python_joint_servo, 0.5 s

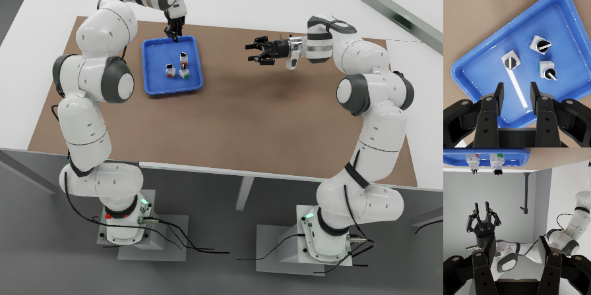R joints -5 40 16 -90 79 92 52, 607 -41 176, -25 97 0, -97 -25 0, 60. L joints -1 23 -19 -83 8 105 92, 663 264 180, 1 0 -100, -94 33 0, 36. Camera -283 16 1114, 43 2 -90, 8 -100 2
right.servo_j([-0.088, 0.704, 0.284, -1.575, 1.377, 1.600, 0.899])
right.gripper.move(0.060)
left.servo_j([-0.018, 0.396, -0.332, -1.444, 0.139, 1.836, 1.606])
left.gripper.move(0.036)

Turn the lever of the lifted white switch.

left.servo_j([0.011, 0.314, -0.336, -1.554, 0.107, 1.864, 1.629])
